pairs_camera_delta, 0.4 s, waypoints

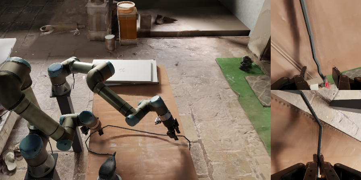R -236 263 1489, 11 37 92, -52 -77 37, 6. L 278 301 1457, 51 77 39, 38 -61 69, 55. Camera 1212, 0 -76 -65

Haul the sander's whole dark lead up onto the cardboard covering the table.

R: grip=-6 | L: position x=+2 y=+6 z=+5 rotation rx=-0.1 ry=-0.2 rz=+0.2 grip=-40
